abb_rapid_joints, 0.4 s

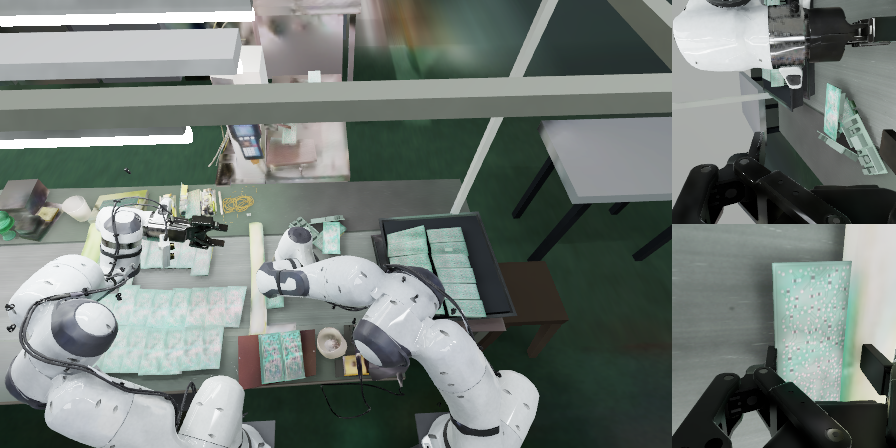R joints 47 43 -3 -97 34 149 11, 487 228 32, -3 34 -94, -8 94 34, 67. L joints 74 42 -55 -104 -32 100 31, 562 347 256, 0 -94 -34, 1 34 -94, 88. Camera -88 40 1250, 57 -3 -82, -4 -100 0
T_ROB_R: MoveAbsJ [47.4,43.1,-2.8,-97.2,33.9,149.3,11.1], vmax, fine, tool0;
T_ROB_R: g_MoveTo 67.3;
T_ROB_L: MoveAbsJ [73.7,41.7,-55.3,-104.3,-32.4,99.8,30.5], vmax, fine, tool0;
T_ROB_L: g_MoveTo 87.8;

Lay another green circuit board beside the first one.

T_ROB_R: MoveAbsJ [47.3,37.7,-6.1,-99.5,30.6,144.7,13.2], vmax, fine, tool0;
T_ROB_R: g_MoveTo 87.6;
T_ROB_L: g_MoveTo 87.6;
